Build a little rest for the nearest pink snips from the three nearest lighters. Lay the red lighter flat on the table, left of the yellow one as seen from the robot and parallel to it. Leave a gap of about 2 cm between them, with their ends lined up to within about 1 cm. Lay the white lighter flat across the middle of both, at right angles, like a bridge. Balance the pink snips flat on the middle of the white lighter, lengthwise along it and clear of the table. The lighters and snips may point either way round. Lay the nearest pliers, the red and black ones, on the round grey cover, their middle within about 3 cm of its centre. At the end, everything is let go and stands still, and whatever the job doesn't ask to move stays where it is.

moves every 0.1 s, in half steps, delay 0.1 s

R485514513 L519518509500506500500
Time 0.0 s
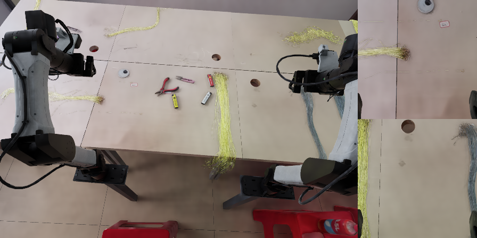C561 R608638359504587550600500493098 L415639375502588547600500496098

R472528528500498500500 L537536518498514500500
R445552552500494500489 L568568532498526500492
R432564569502496500489 L585582545500532500492
R423574587506498500487 L598592556502536500489
R422578599506500498492 L602592566506536500493
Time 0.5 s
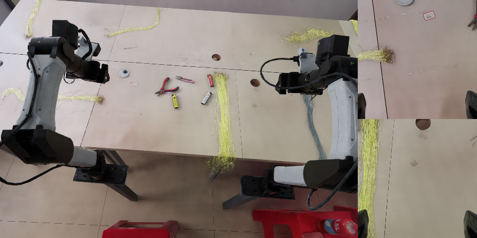C561 R596649366498588547600501501085 L429654379510591541597499477088

R423580607508502497488 L607596573508536499490
R421578609510502499492 L609600575506538500493
R419578607512504499488 L611598575508540499490
R417576608512502499492 L611598575508542497493
R415578610512502499488 L615600573508542497490
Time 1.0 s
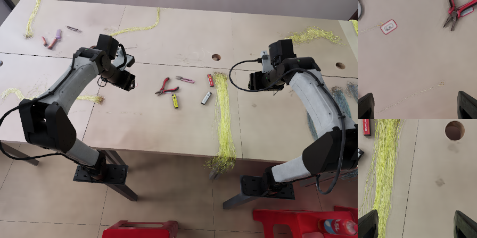C561 R578667384497589545600500507066 L450677390519592534588499453073

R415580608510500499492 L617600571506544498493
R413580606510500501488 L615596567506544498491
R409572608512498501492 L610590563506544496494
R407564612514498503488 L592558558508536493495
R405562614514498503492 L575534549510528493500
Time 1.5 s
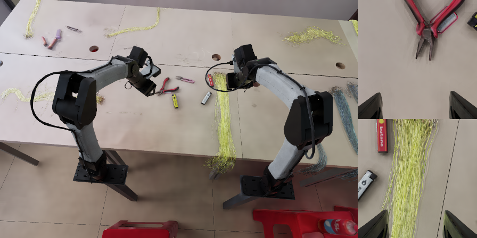C561 R560688401495590544599500511047 L470701400526593525573499431060

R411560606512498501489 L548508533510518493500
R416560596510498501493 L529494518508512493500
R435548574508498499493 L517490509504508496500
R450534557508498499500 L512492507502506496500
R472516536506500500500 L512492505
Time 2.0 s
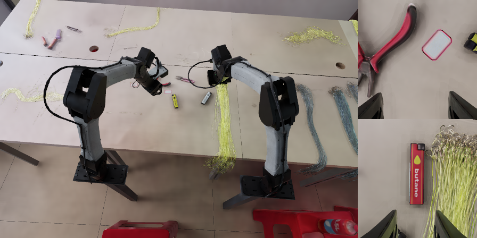C561 R544701417492589546599501515033 L475702404529592527568500427060

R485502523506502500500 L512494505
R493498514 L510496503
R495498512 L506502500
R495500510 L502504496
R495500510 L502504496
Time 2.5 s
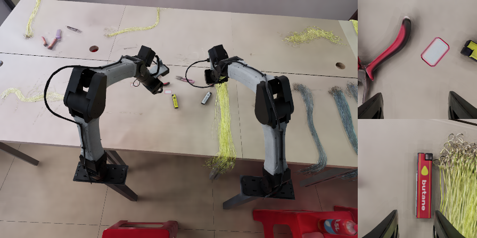C561 R543701419492588547599501515033 L476701405531591527567499426060

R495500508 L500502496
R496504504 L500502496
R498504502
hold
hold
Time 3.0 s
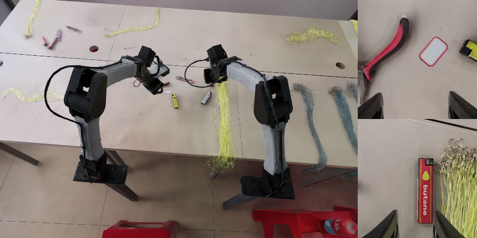C561 R542702420493587548599500514033 L477701404531591527567499426060

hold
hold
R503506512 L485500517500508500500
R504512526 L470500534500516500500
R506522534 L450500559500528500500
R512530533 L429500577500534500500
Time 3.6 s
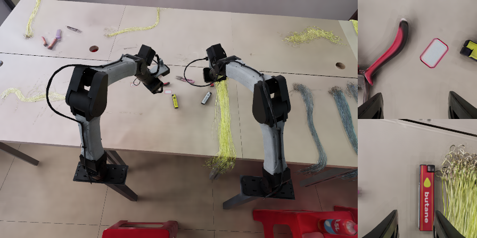C561 R541702423492587550599500514033 L475701409533591525562499421060

R511534521 L432502567500534500500
R515530515 L447502542498534500500
R514518507 L474504508496528500500
R510508505 L492500495496518500500
R508500505 L497502488496510498500
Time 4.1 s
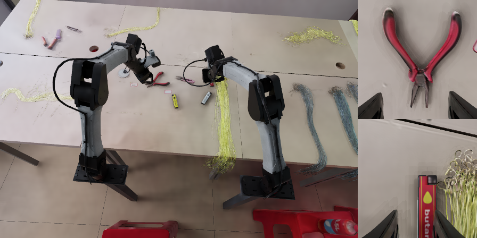C561 R541708426493587548599500514033 L466702419536591520549500413060

R508502503 L497500492496506498500
R508502503 L496500496
R508502503
R508502501 L496502500
R504502502 L494502502
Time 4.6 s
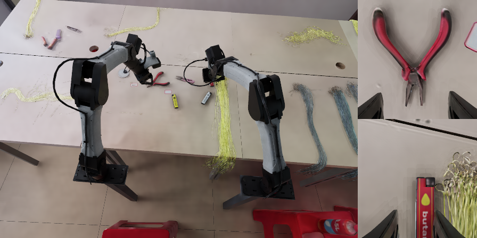C561 R542708426493587549599500514033 L466702418537591518546499411060

L494500502
L496500502
hold
hold
hold
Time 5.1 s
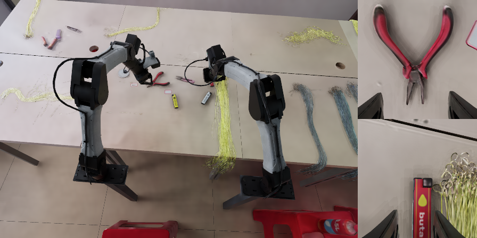C561 R543708426493587548599500515033 L465702418537591517546498411060

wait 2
R502500498 L508512505
R506500498 L519526511
R506500498 L523536513
R506500498 L523540513
R506508498 L521534511
R506516498 L521526509
R506524498 L518524507
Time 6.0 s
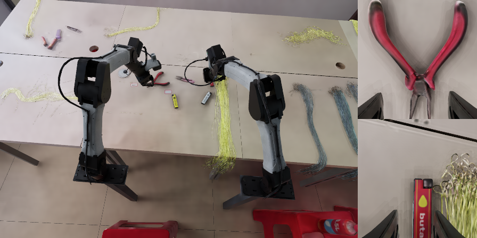C561 R543708427492587549599500515033 L467708421537591517546498411060

R506530496 L516526503
R506528494 L512524499
R506524494 L510520495
R506520494 L508516493
R506516496 L507514492
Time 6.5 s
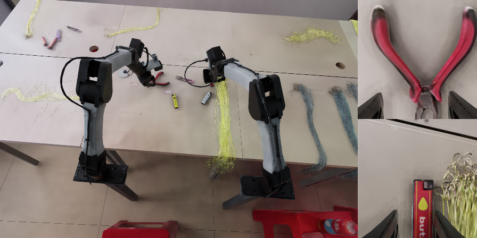C561 R542709427492587549599501515033 L468710422538591519546499411060

R506516494 L507516490
R506516494 L507516490
R504510494 L505514490
R502504498 L504510494
L500504498
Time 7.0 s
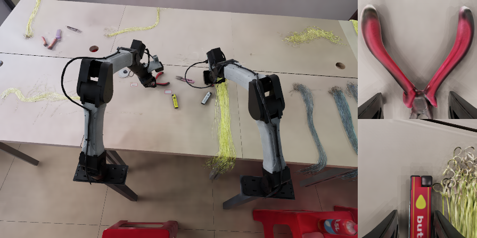C561 R543712426493587548599500515033 L469711421538591518546498411060

hold
hold
hold
hold
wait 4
R500498500500502500477 L500500496500500502460
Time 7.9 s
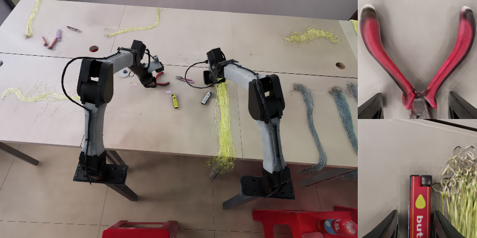C561 R543712426493587548599500515033 L469712421537591518547498412059

R498498500500502500477 L501500492500500502460
R500498500500502500488 L501500490500500500476
R500498500500502500493 L501500490498502500488
R500498500500502500493 L501500490498502500488
R500498500500500500493 L503500490496502500488
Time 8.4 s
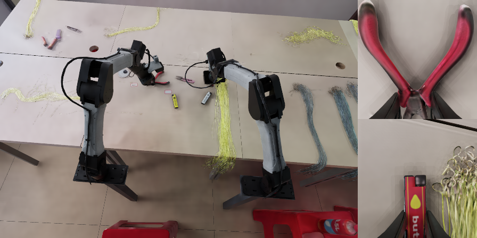C561 R543712426493587548599500515018 L469712422537591520547500412029

R496482500 L503484490
R494464500 L501466490
R492436495 L499438488
R491412491 L495412490
R484394477 L482384499
R476374465 L469362510508498495490
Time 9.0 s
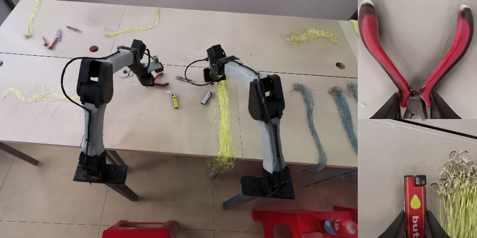C561 R543707426494589546599500514018 L468709418535593513547494412029

R430382444 L428370531514496495490
R393402425508498501490 L385390548514492495490
R364434411506498502490 L351418558512488495490
R360460405 L345438558510490493490
R370472408502502500490 L359472553506494494490
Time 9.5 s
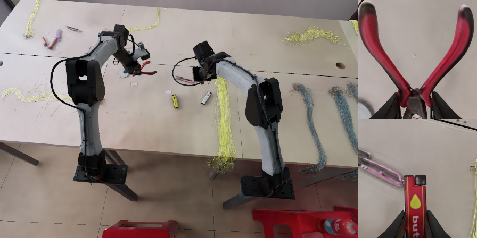C561 R525696414491588546598500518018 L449694426533592520554499416029

R378470418504506500490 L371506546502496494490
R381480424506506500490 L398536535500500494490
R381504424504508498490 L420548529501502492490
R397542424500508494490 L459542521505504492490
R414564433499508492490 L489532521509506491490
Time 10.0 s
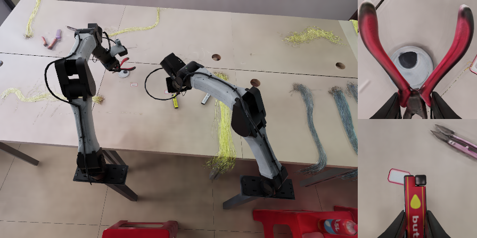C561 R496692397487587548598502522018 L424701433531593520560497420029

R455568461500508494490 L503522522512506493490
R483560487502508496490 L507522522512506493490
R498544506504508498490 L507520522512504493490
R505540514506508500490 L505522518510504493490
R507536512506506498490 L505512518510504493490
